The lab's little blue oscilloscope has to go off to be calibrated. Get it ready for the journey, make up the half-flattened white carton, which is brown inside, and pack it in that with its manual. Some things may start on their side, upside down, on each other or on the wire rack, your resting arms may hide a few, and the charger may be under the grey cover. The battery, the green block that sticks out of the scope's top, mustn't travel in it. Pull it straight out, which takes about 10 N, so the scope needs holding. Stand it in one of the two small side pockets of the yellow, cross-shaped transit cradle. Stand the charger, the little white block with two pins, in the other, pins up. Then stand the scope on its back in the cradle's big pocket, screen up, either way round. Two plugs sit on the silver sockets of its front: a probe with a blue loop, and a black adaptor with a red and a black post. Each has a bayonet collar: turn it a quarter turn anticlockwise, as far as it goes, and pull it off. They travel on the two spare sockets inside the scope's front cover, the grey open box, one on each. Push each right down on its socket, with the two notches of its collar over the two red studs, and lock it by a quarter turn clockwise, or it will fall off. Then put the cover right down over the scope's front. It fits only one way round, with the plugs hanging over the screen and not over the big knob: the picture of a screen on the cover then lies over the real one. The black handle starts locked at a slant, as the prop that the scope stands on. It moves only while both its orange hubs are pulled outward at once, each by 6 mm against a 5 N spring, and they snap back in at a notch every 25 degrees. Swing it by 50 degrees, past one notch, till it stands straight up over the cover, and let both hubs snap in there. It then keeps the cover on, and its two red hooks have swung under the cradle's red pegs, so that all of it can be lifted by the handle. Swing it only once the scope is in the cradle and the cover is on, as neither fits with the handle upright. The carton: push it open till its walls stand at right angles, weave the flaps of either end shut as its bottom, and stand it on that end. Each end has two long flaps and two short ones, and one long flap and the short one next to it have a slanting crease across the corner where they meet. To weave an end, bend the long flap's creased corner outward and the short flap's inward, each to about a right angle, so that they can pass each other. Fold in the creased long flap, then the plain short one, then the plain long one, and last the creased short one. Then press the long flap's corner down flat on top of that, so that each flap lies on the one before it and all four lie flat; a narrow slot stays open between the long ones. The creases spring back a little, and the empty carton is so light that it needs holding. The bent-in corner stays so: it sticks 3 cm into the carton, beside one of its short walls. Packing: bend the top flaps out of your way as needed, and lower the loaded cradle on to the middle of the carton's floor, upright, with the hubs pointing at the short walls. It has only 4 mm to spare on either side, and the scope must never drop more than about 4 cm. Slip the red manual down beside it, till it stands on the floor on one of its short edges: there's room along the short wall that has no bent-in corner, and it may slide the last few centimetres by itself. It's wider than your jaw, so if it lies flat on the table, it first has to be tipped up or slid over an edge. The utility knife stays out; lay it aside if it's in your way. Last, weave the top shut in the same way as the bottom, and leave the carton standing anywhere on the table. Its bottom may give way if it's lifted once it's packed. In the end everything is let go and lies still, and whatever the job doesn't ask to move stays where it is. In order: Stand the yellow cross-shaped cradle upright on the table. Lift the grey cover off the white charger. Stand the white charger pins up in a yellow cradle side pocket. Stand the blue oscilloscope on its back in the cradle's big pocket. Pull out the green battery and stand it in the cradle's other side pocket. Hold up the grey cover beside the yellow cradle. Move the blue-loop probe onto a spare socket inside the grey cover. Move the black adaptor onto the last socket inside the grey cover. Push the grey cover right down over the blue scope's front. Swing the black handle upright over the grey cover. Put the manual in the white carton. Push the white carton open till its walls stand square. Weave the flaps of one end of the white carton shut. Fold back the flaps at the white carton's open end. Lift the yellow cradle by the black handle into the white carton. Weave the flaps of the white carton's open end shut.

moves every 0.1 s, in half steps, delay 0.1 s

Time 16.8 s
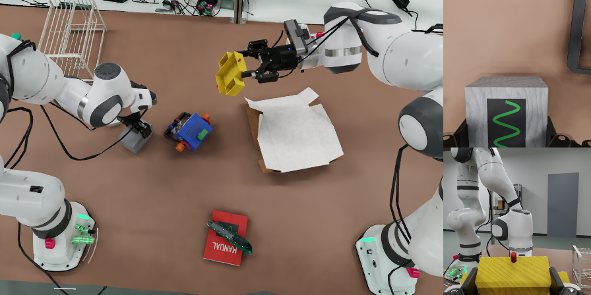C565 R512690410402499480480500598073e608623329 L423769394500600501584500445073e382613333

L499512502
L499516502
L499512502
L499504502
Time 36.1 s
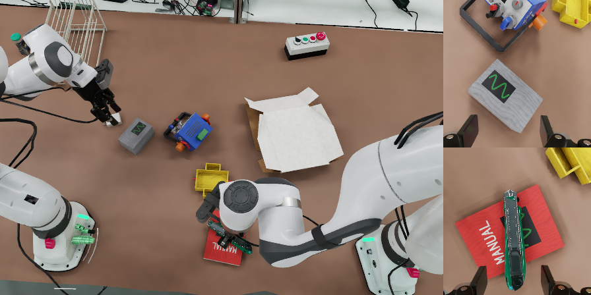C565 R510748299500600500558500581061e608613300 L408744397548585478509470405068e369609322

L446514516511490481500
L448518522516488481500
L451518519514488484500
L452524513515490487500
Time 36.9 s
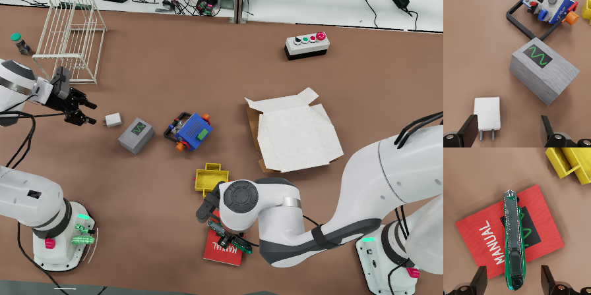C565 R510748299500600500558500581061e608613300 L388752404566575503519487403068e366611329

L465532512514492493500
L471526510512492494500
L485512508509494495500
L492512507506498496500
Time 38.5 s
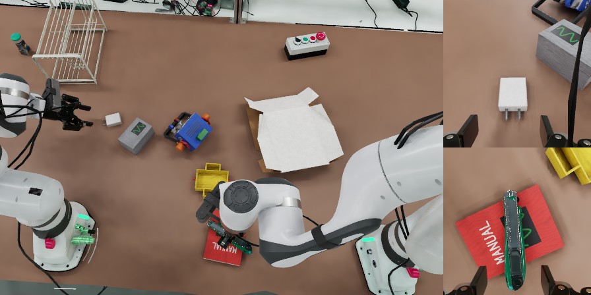C565 R510748299500600500558500581061e608614300 L380763409570569520527500404068e367615344

R498530499 L518516504
R499560497500498500500 L534534507501498498500
R496558498 L528536507
R495550502 L523534508
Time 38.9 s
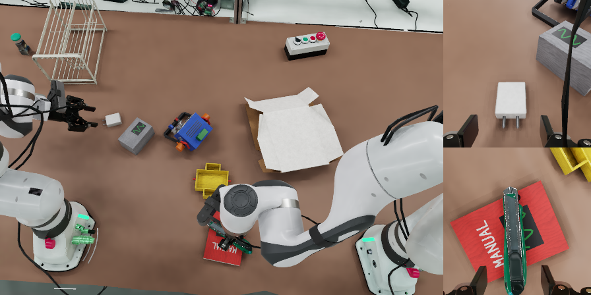C565 R511755299500600499557501582061e605615303 L384767409571568520528499404068e368617347

R494538504 L521522512
R497542496 L523524507
R496540500 L517524506
R495528506 L512518508
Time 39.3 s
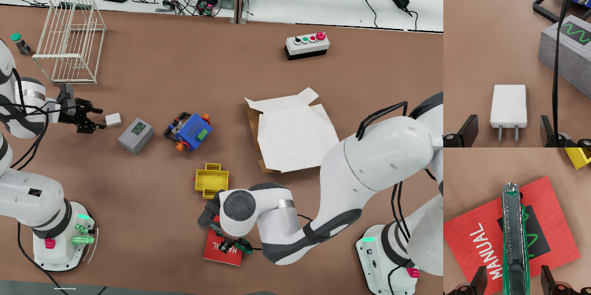C565 R511763299500600499557501582061e599619309 L389771411571568520528500404068e371620353

R496528498 L511516505
R498526499 L509516504
R498520504 L507512503
R496516503 L507510503
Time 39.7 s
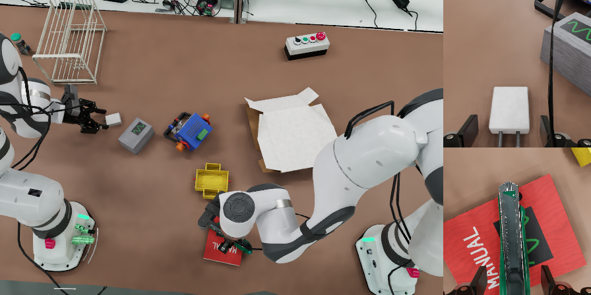C565 R510768299500600499557501582061e596621311 L391774412571567521528500404068e372621355

R496516500 L507512503
R497518501 L509514504
R497520501 L507514503
R497514501 L505510503
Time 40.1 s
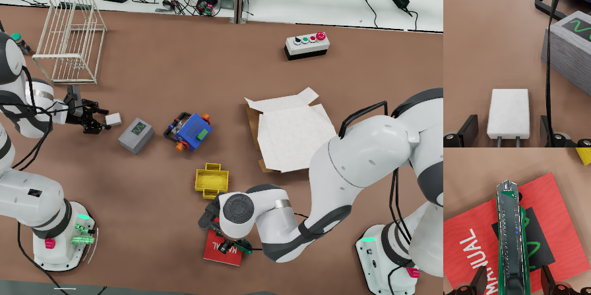C565 R510771299500600499557501582061e594623312 L393776412571567521528500404068e373622357

R497508501501498498460 L501506503501500503460
R496502503501498498460 L500504500501500503460
R498502504501500498460 L501502498499500502460
R498504499500500500460 L501502498500500500460
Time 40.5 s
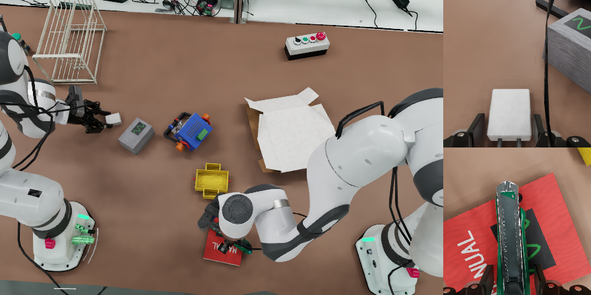C565 R510771299500600500557500582041e593623312 L393776413570568521528500404050e374622357

R500504500500500500464 L498500499500500500460
R500504500500500500464 L498500499500500500460
R500504500500500500464 L498500499500500500460
R500504500
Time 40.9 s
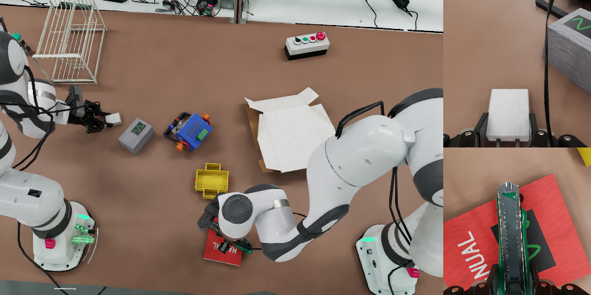C565 R510771299500600500557500582035e593623312 L393776413570568521528500404045e373621355

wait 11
R503478499500504500490 L504458497497498501490
R507454499 L510416494495498502490
R518448500500512500490 L524406482488496506490
R528464498503520499490 L535434468481494507490
R529486494500520500490 L538466467479494508490
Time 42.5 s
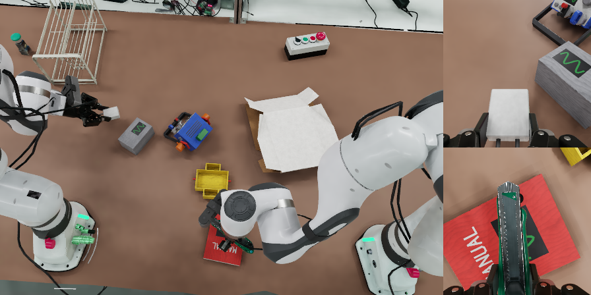C565 R513764299500600500564500577035e599619308 L398761409568571517531493405045e371613338

R525488494500522500490 L539462474479494508490
R528484498500524500490 L539454470479492508490
R529486498500524500490 L542456467478492509490
R530492497499524502490 L544460468478492509490
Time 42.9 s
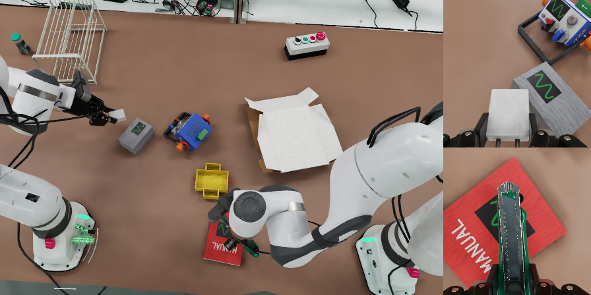C565 R518762298501600500575500567035e603616304 L405754403565576510535481408045e369610326

R530498497501526503490 L545462466478492509490
R530500497502524501490 L540466468480492510490
R530500497502524501490 L542466467479492512490
R530500497500526500490 L545468466477490511490
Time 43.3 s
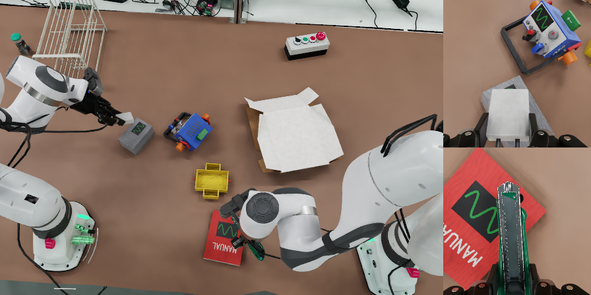C565 R524762297500600500586500552035e607614300 L414747396559580500542469415045e368609314

R529502496500522500490 L542470471480492510490
R529506494500524500490 L541474469481492511490
R530508497502528501490 L546476464476490513490
R528508498502522501490 L542478471481492511490
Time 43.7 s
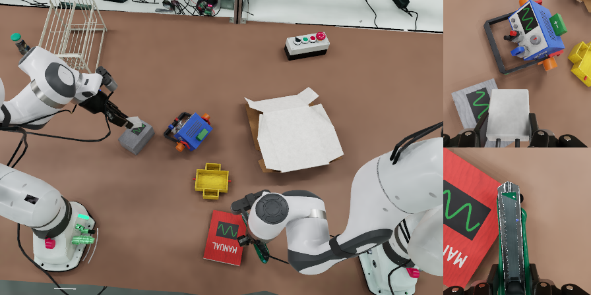C565 R530764297501600499594499535035e610613297 L424742389553584490550460423045e367609307

R528512498501522503490 L543480474483492512490
R530516497499528502490 L545484466478488514490
R528516498500522500490 L543486470483492512490
R523518498502520501490 L543484474485492513490
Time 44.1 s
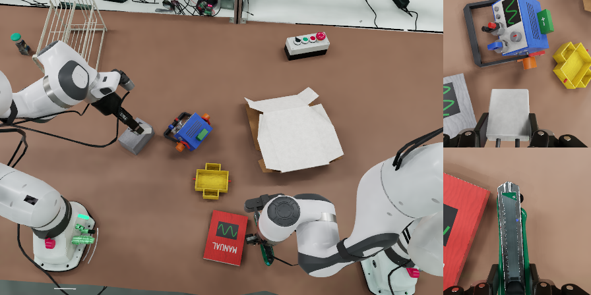C565 R536767296500600499598500518035e611612296 L433738381547586481558454433045e369609304

R521522499502524501490 L545488466480488515490
R523524498502518501490 L545490470482492514490
R513522500499510502490 L546492478484490515490
R505518503502508501490 L543496470481488517490
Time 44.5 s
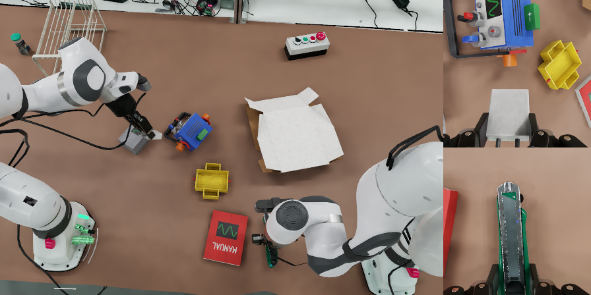C565 R541772295500600499600500504035e609613298 L442736375540587473567452444045e371609305

R506518501 L545492470484492515490
R503520499 L548494474484492515490
R496518503 L546500469481488517490
R496516503 L544498472486492516490
